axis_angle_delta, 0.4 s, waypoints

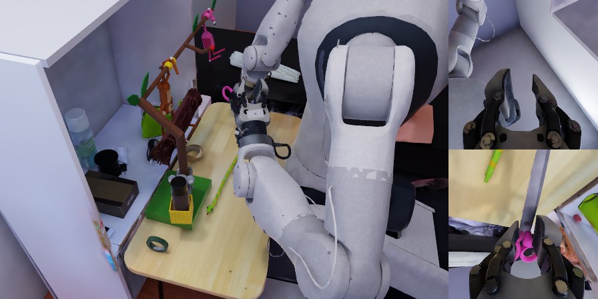R 358 -297 76, 33 -7 -94, 77 60 22, 20. L 240 9 406, 32 -84 43, 90 41 12, 28. Camera 53 802 957, 22 -69 -69, -95 -30 0

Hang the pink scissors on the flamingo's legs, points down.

right position: -1.8 -0.8 2.2; rotation: -0.35 -0.71 0.62 17.5; gripper: 0.0
left position: 0.0 0.0 0.0; gripper: 2.9
